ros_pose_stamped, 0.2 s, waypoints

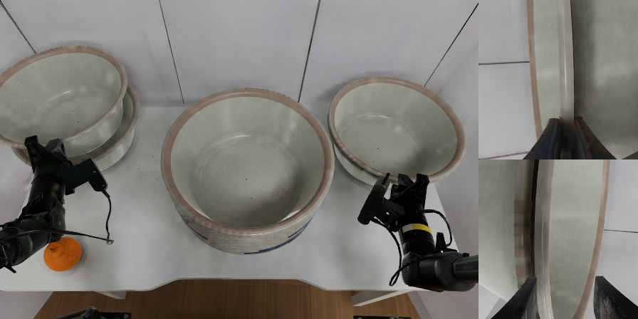R 320 -364 165, 92 -20 -34, 33 -8 94, 30. L 363 425 240, 92 33 -22, -21 -7 -97, 8. Camera -5 -2 804, 51 2 -86, 2 -100 -1
right_pose: {position: {x: 0.3204, y: -0.3642, z: 0.1653}, orientation: {x: 0.639, y: 0.511, z: 0.360, w: 0.448}}
right_gripper: {position: 0.0298}
left_pose: {position: {x: 0.3631, y: 0.4246, z: 0.2397}, orientation: {x: -0.640, y: 0.450, z: -0.356, w: 0.511}}
left_gripper: {position: 0.0075}

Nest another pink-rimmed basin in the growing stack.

right_pose: {position: {x: 0.3168, y: -0.3626, z: 0.1510}, orientation: {x: 0.651, y: 0.522, z: 0.344, w: 0.430}}
right_gripper: {position: 0.0296}
left_pose: {position: {x: 0.3661, y: 0.4257, z: 0.2773}, orientation: {x: -0.627, y: 0.441, z: -0.366, w: 0.527}}
left_gripper: {position: 0.0000}
